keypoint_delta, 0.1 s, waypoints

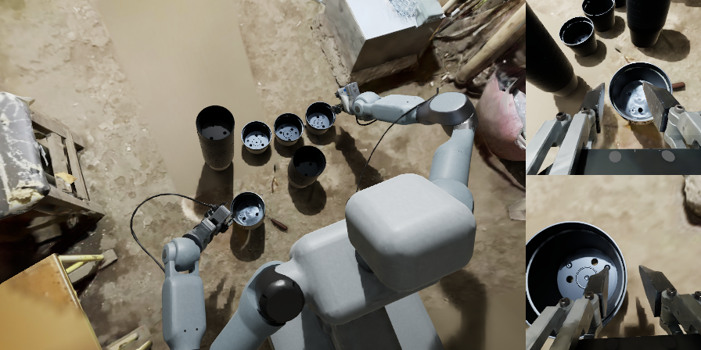R 340 1375 735, -20 88 43, 91 1 42, 34. L -108 1162 222, 40 69 60, 74 14 -66, 41. Camera 1502, 0 96 28, 100 0 0

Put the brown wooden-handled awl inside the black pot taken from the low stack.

R511479498496499496504499501 L520497502496505493508504492
